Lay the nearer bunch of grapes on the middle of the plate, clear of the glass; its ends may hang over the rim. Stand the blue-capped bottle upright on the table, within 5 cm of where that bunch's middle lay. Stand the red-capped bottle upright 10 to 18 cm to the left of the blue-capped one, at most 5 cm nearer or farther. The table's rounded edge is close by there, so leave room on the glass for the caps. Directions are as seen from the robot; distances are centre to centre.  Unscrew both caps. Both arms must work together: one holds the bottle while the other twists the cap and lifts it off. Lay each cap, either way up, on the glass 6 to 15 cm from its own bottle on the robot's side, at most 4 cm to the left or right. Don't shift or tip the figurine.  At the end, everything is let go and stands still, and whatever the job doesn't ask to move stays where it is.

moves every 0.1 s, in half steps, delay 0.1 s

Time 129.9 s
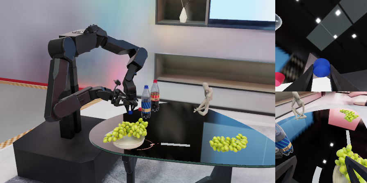C521 R484677682593535509510499400089e394666619 L484723741499600501409499458029e505631798

R504468499503500490500 L508514493
R506468498504500492500 L502510493
R505468496502502493500 L500508494
R505472496502502493500 L500508494
R504482499 L500508494
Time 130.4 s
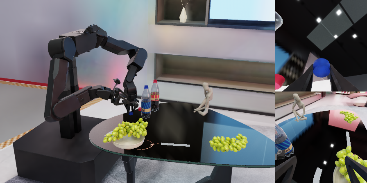C521 R484675682594533509510500400089e394666619 L485725741499600501409500458029e505631798

R504492499 L499508496
R502496499 L499504498
hold
hold
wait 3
L500500500500500500518
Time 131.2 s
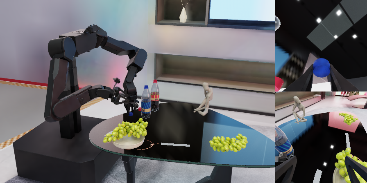C521 R484673682594532509509500400089e394666619 L485726741499600501409500458029e505632797

L500500500500500500518
L500500500500500500514
hold
hold
hold
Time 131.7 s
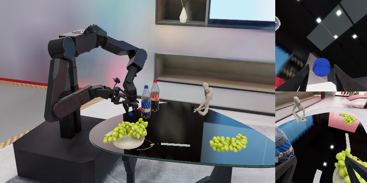C521 R484673682594532509509500400089e394666619 L485726740499600501409500458045e505632797

hold
L498486501
L496470501
L490436502500502500512
L487406500498502501512
L487380499494502500518e506448540
L485370512496500500512e502444551
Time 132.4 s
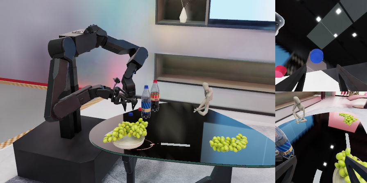C521 R484673682594532509509500400089e394666619 L482715740499600503409500459058e506628798

L483374511494500500515
L484380502493504498510
L486404503496502500510
L489426504496502500506
L495458508
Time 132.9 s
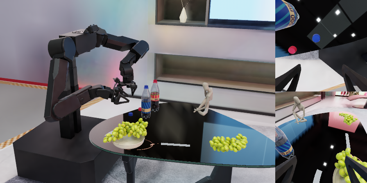C521 R484673682594532509509500400089e394666619 L479691740499600501409500459077e508618803

L499478509
L500490511
L499490509
L499490509
L499490509
L503492508
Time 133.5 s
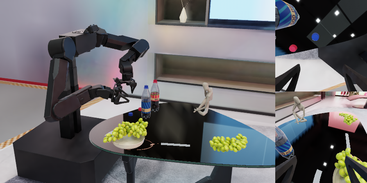C521 R484673682594532509509500400089e394666619 L478687741499600500409499459079e508616804

L502496506
hold
hold
hold
hold
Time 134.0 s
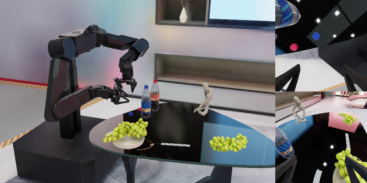C521 R484673682594532509509500400089e394666619 L479687741499600500409499459079e508615805

hold
hold
hold
hold
hold
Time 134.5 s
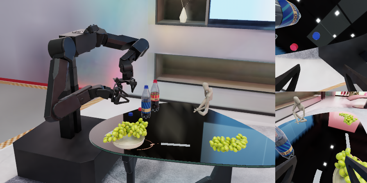C521 R484673682594532509509500400089e394666619 L479687741499600500409499459079e508615805

hold
hold
hold
hold
hold
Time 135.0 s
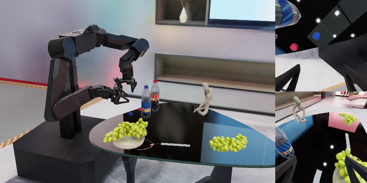C521 R484673682594532509509500400089e394666619 L479687741499600500409499459079e508615805

done
